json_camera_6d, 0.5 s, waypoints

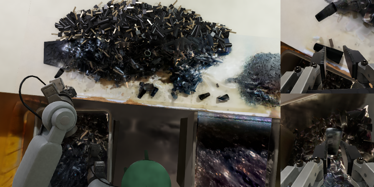R -251 230 1086, -26 -54 80, 93 6 35, 23. L -313 -17 894, -26 -27 93, 90 -41 13, 26. Camera 947, 1 -14 -99
{"right": {"position": [-0.251, 0.230, 1.086], "rotation": [0.237, -0.839, -0.489, 0.935, 0.060, 0.350], "gripper": 0.023}, "left": {"position": [-0.313, -0.017, 0.894], "rotation": [-0.344, -0.871, -0.350, 0.903, -0.409, 0.130], "gripper": 0.026}}

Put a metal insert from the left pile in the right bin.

{"right": {"position": [-0.260, 0.237, 1.100], "rotation": [0.235, -0.842, -0.486, 0.935, 0.060, 0.350], "gripper": 0.000}, "left": {"position": [-0.314, -0.018, 0.894], "rotation": [-0.345, -0.871, -0.349, 0.903, -0.409, 0.129], "gripper": 0.025}}
